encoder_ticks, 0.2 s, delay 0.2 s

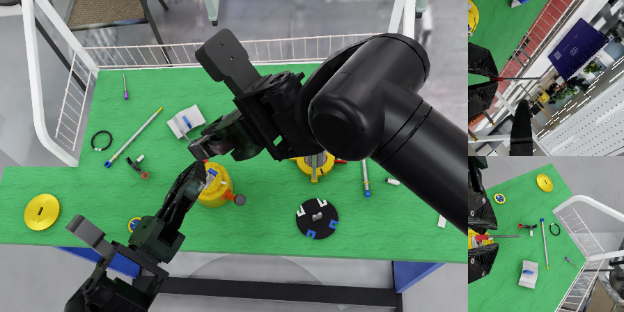R joints -60 -46 58 -108 -92 63 -3, 457 -8 225, 19 67 -72, 81 -52 -26, 21. L joints -4 38 -68 -114 59 -36 30, 432 5 172, 92 -38 -6, -22 -66 72, 5. Camera 160 -200 874, 38 19 -91, 10 -98 -16
1362,1519,2703,821,996,2763,2016,21,2003,2479,1280,750,2722,1643,2385,5

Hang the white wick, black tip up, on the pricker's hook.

1399,1413,2689,760,1042,2728,2119,22,2003,2479,1280,750,2722,1643,2385,0
